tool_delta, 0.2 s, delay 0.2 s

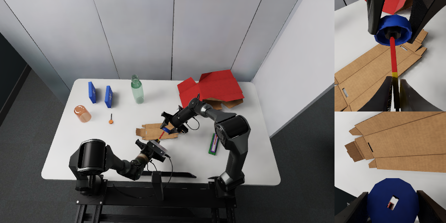R -3 884 424, -62 77 -14, 77 56 -32, 50. L -51 901 356, 41 48 77, 84 12 -53, 6. Camera 978, 0 86 51, 100 0 0

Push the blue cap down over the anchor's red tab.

R491496503500500499458 L502501499500500500494
